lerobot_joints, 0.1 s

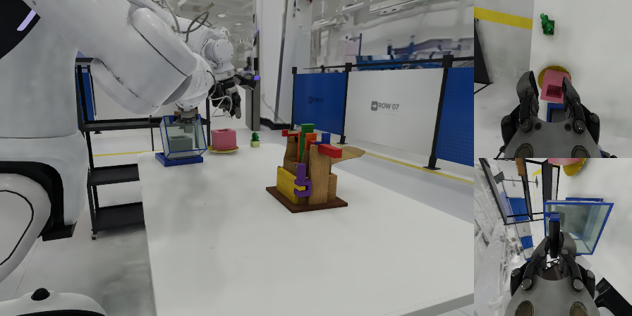R joints -40 -75 13 -90 31 23 18, 337 208 158, 10 88 -47, 7 -47 -88, 19. L joints -10 -47 32 -61 -29 21 -45, 572 404 139, 31 4 -95, 21 -98 3, 45. Camera 161 -746 267, 33 91 -24, 94 -34 0
{"right_j1.pos": -39.9, "right_j2.pos": -75.4, "right_j3.pos": 13.4, "right_j4.pos": -89.7, "right_j5.pos": 30.6, "right_j6.pos": 23.4, "right_j7.pos": 17.6, "right_grip.pos": 19, "left_j1.pos": -10.1, "left_j2.pos": -46.6, "left_j3.pos": 32.1, "left_j4.pos": -61.2, "left_j5.pos": -28.9, "left_j6.pos": 20.8, "left_j7.pos": -45.5, "left_grip.pos": 44}

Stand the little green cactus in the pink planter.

{"right_j1.pos": -39.5, "right_j2.pos": -81.2, "right_j3.pos": 12.7, "right_j4.pos": -85.7, "right_j5.pos": 30.4, "right_j6.pos": 25.3, "right_j7.pos": 16.2, "right_grip.pos": 0, "left_j1.pos": -1.5, "left_j2.pos": -46.4, "left_j3.pos": 28.9, "left_j4.pos": -62.1, "left_j5.pos": -28.9, "left_j6.pos": 23.8, "left_j7.pos": -22.8, "left_grip.pos": 50}
